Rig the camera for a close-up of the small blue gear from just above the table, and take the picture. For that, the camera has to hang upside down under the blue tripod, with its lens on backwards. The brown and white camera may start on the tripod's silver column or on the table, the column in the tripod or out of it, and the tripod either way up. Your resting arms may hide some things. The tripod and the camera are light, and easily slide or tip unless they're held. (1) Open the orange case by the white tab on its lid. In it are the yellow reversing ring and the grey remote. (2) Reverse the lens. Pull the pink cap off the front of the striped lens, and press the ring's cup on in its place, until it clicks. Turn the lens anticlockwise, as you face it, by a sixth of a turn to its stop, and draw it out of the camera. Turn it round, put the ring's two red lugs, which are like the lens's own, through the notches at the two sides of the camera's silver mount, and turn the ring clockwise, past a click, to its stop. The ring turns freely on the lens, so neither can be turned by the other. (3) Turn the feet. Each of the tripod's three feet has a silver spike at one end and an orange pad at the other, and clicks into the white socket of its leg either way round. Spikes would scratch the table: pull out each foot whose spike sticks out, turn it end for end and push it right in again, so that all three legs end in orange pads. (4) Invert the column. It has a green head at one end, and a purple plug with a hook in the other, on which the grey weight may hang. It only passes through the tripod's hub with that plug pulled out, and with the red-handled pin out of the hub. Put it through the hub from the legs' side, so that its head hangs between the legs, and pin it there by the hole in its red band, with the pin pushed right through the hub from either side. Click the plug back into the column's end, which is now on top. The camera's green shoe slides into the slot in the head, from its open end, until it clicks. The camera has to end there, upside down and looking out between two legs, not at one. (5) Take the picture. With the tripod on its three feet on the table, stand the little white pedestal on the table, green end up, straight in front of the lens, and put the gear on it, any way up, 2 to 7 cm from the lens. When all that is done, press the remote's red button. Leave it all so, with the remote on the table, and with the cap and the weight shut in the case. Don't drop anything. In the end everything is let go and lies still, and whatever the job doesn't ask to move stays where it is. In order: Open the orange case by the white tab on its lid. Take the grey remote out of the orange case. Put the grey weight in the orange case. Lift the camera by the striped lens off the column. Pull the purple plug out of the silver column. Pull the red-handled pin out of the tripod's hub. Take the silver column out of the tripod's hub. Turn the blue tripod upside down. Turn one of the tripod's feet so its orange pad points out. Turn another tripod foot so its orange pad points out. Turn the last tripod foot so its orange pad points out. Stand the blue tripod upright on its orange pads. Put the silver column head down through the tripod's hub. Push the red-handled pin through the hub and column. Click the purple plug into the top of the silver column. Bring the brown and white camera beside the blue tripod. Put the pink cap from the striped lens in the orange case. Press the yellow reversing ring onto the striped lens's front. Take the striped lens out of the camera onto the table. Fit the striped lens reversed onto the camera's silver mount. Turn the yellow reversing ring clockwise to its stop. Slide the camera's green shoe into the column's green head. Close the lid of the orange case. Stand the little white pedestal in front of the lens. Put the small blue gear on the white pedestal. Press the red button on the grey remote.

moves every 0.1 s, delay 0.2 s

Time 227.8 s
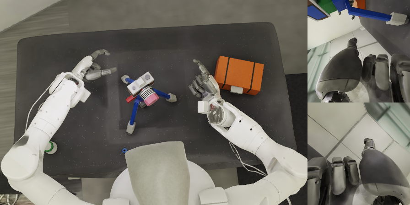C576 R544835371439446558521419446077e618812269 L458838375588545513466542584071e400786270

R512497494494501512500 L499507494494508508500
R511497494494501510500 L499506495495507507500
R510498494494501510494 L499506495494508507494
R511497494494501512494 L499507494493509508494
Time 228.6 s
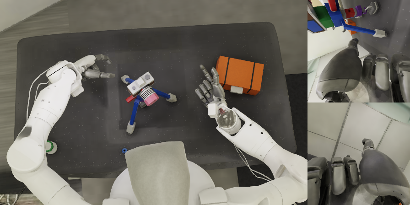C576 R553833367459440568546422458071e623809263 L457844370576563483476551583066e405782277

R510504495495501510500 L500506495494507507493
R511505495495501511500 L500507494494508508493
R510506494494501511500 L500506495494508507500
R510506494494501511500 L500503497497505504500
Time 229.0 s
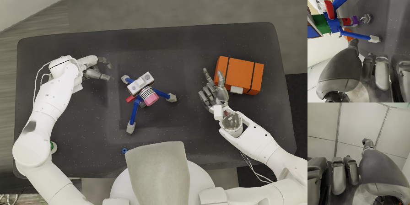C576 R558834365470440574558427464071e625807260 L456847367566569470479555581059e409781281

R511507494495500511500
R511507495495500510500
R511507495494501510500
R511506494494501511500
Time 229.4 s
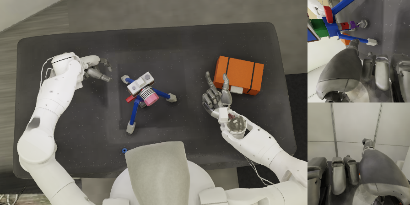C576 R562837362480442579569434469071e627805258 L456847366562570465480557580059e411780283

R511506494495501511500
R510506495495501511500
R510507495495501511500
R511507494495501511500
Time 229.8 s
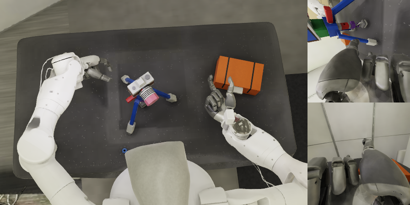C576 R567840360491447584578444473071e628803256 L456847366562570465481557580059e411780283

R511507494494501511500
R511506495494500511500
R511506495495500510500
R511507494495501510500
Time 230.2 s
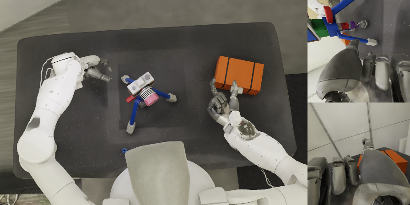C576 R571843358500454589587456477071e629801254 L456847366562570465481557580059e411780283

R511507494494501511500
R510506495494501511500
R510506495495501510500
R509506495496501509500
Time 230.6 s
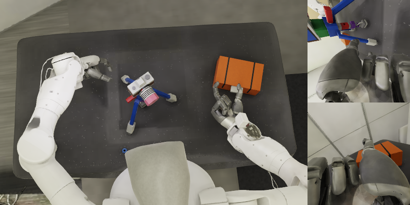C576 R576846355509462592592468478071e630798252 L456847366562570465481557580059e411780283

R509505496496501508500
R508504496496500507500
R507504496497500507500
R506504497497500506500
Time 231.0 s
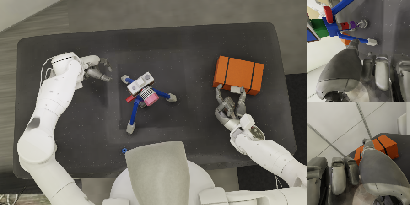C576 R580848353514470594595479479071e631796251 L456847366562570465481557580059e411780283

R505503498497500505500 Le502495502
R505503498497501505500 Le502495502
R505503497498501505500
R504502497498500504500
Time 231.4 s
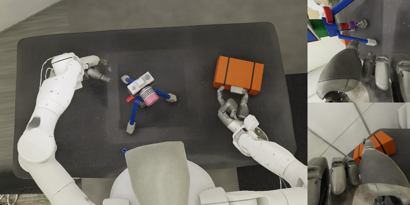C576 R582849352517475595597486479071e632794251 L456847366562570465480557580059e411779283

R503502499498500503500
R503502499498500503500
R503502498499500503500
R503502498499500503500
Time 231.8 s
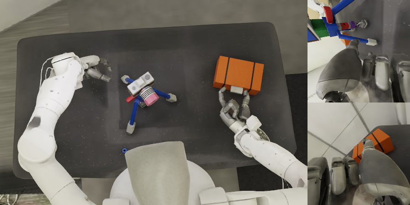C576 R584850352518479596597491479071e632793251 L456847366562570465480557580059e411779283

R503502499498500503500
R503501499498500503500
R503501499499501503500
R503502499499501503500e500502496
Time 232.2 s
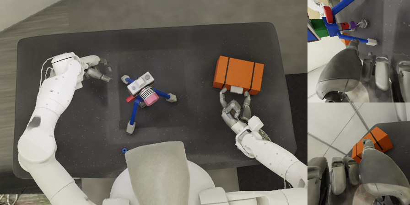C576 R585851351519482596598495479071e632793250 L456847366562570465481557580059e411779283

R503502499499500503500
R502503497498500503500
R502502498
R503502499499500503500
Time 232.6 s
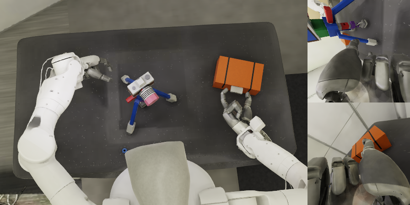C576 R586852350521484597598498479071e633793250 L456847366562570465481557580059e411779283

R503501499499500503500
hold
hold
hold
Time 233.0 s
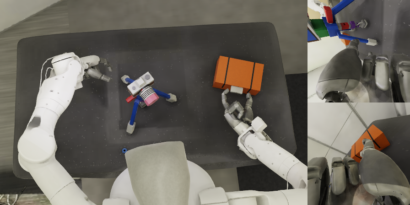C576 R587852350521486597598501478071e633793249 L456847366562570465481557580059e411779283

hold
R499506499
R498512499
R498514498
R499511498
R499510499
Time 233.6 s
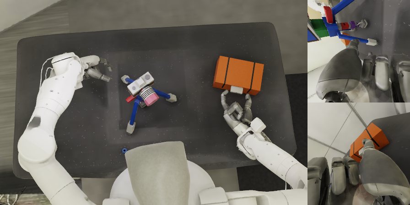C576 R587856349521486597598501479071e632795249 L456847366562570465481557580059e411779283

R498510499499500500500
R498507499
R499506499
R500507499e497510494
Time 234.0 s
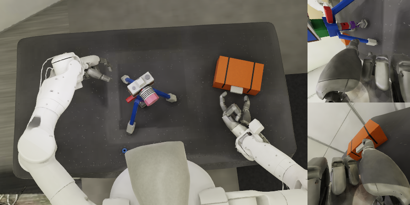C576 R586860349521487597598501479071e631799248 L456847366562570465481557580059e411779283

R499507500e497511494
R499508499
R499505499
R500505499
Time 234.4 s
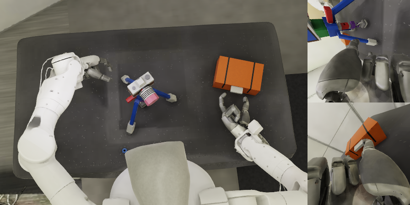C576 R586862349521487597598501479071e630802247 L456847366562570465481557580059e411779283

R500504500
R499504500
R499504500
R499503499e497508493
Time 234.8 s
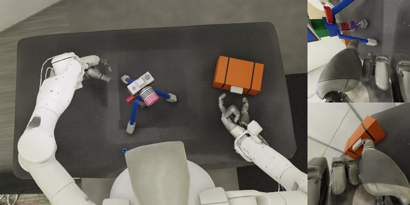C576 R586864348521487597598501478071e629804247 L456847366562570465481557580059e411779283

R499503499e497508492
R500506498
R500504500500499501500
R499503500
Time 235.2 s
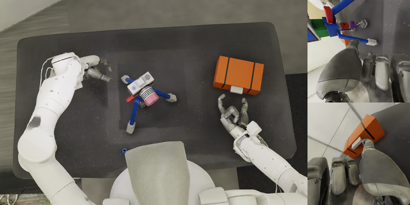C576 R586866348521487597598501479071e629806245 L456847366562570465481557580058e411779283

R499503500
R500504500
R500504500e497508494
R499502500e497506494
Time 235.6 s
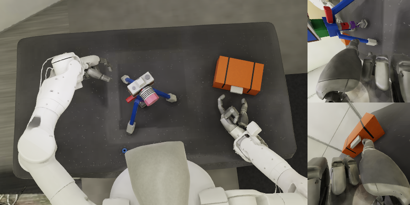C576 R586867348521487597598502479071e628807245 L456847366562570465481557580058e411779283

R500502499
hold
hold
R502500503500501500495
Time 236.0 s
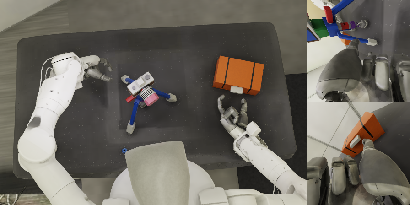C576 R586868348521487597598502480071e627809244 L456847366562570465481557580058e411779283

R503499506499501499495
R503498507
R503498507
R504499506e497506497
R503499505e497507495
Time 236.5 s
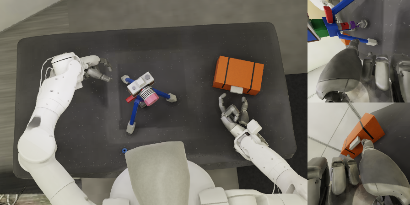C576 R587867351521488597598501479066e627809244 L456847366562570465481557580058e411779283

R502501503
R502500504
R502499504
R502499504
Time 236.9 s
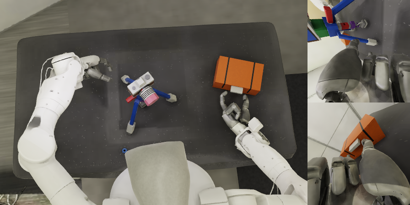C576 R588867352521488597598501479066e626811243 L456847366562570465481557580058e411779283

R501500503
R501500503e496507496
R501499503e496508495
R501501502
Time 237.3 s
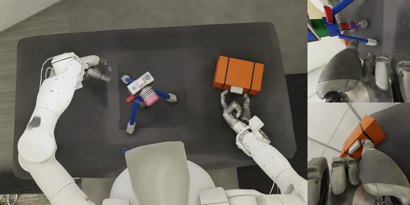C576 R589866354521487597598501479066e626811243 L456847366562570465481557580058e411779283

R501500503
R501499504
R501500504
R501500503
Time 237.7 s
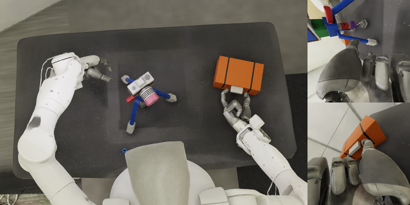C576 R589866355521488597598501479066e625813242 L456847366562570465481557580058e411779283

R500500503e496507497
R500500503e495508496
R500501501500501500495
R500500500500501500495
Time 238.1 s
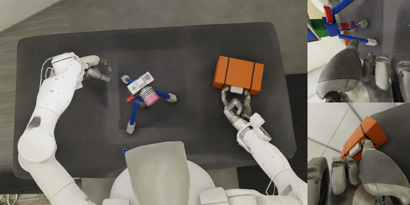C576 R589866356521488597598501479066e624815242 L456847366562570465481557580058e411779283

R500500500500500500495
R501500500500500500495
R500500500500500500495
R500500500500500500495
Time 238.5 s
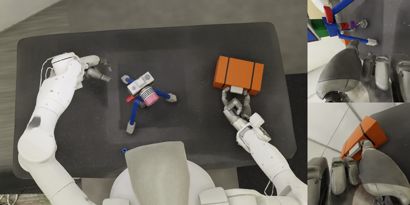C576 R589866356522488597598501478056e624815242 L456847366562570465481557580058e411779283

R500500500500500500495
R500500500500500500495
R500500500500500500495
R500500500500500500495
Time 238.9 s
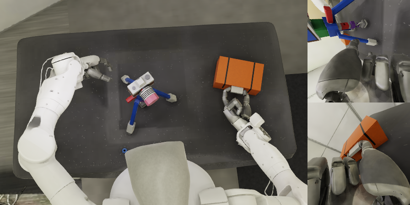C576 R589866356522488597598501478049e624815242 L456847366562570465481557580058e411779283

R500500500500500500495
R500500500500500500495
R500500500500500500507
hold
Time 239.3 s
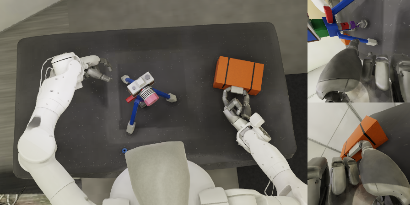C576 R589866356522488597598501478049e624815242 L456847366562570465481557580058e411779283

hold
hold
R501494503
R501489506498500501500
R502486507497500501500
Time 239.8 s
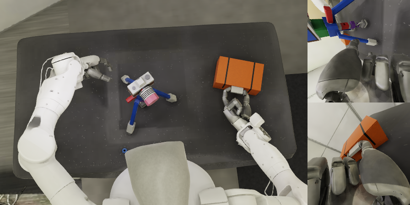C576 R589866357522488597598501478049e624814242 L456847366562570465481557580058e411779283

R502486507497500500500
R501487507498500500500
R501491505e500500498
R501491506498500501500e500501498
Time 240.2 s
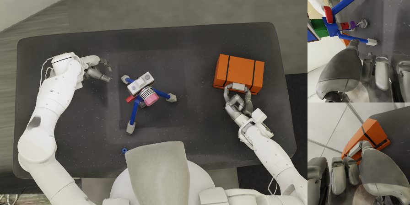C576 R590860360522493597598501478049e626812243 L456847366562570465481557580058e411779283

R501490507497500501500
R502488509497500501500
R502487510498500501500
R502487510498500500500
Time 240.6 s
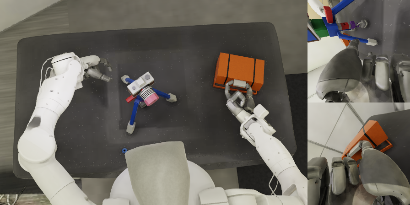C576 R591857362522497598598501478049e627811243 L456847366562570465481557580058e411779283

R501491507
R501491507498500500500
R502490510497500501500
R503489512
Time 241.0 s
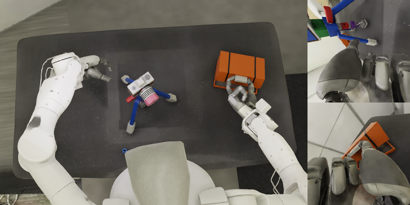C576 R591853366522501598598501478049e627809245 L456847366562570465481557580058e411779283

R502490511498500501500
R502490511497500501500
R502492508
R502493509499500500500
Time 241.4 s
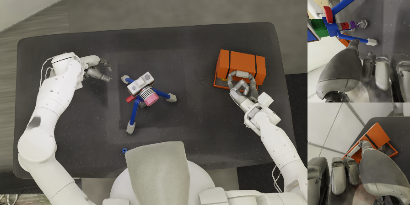C576 R592849370522505597598501478049e627809247 L456847366562570465481557580058e411779283

R503492512498500501500
R503492513497500501500
R503493513
R503493513498500501500
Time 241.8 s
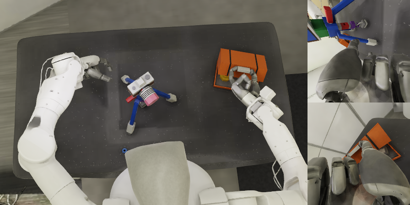C576 R593847374521509597598501478049e627809250 L456847366562570465481557580058e411779283

R502495509
R502496509498500500500e494509505
R502496512497500500500e492512508
R503496514497500501500
